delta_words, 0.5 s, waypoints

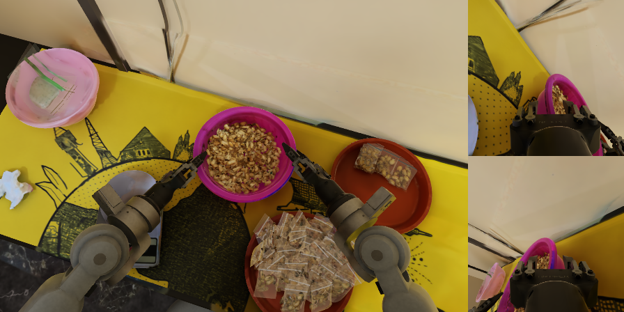R 142 678 254, -47 32 82, 61 79 4, 51. L -82 684 232, 50 43 75, 62 -79 3, 51. Camera 757, 1 95 33, 100 -1 0

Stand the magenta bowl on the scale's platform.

R left 1 tipaway 0 close 43 L away 1 tipaway 1 close 42
